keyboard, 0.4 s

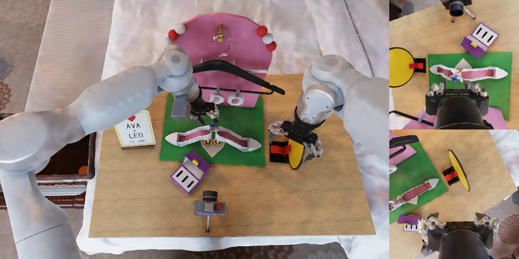R 247 746 263, -2 99 -14, 83 -6 -56, 100. L 31 822 393, 33 95 -3, -94 33 10, 46. Camera 1077, -2 91 41, 100 2 0

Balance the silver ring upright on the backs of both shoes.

L> d5 f15 s1
